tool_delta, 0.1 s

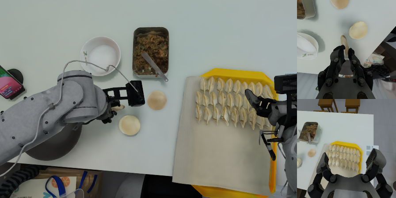R 264 649 138, -10 55 83, 99 3 10, 120. L -180 736 94, 8 100 2, 19 0 -98, 9. Camera 859, -9 98 17, 100 9 0

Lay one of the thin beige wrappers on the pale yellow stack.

L520515504501500489498
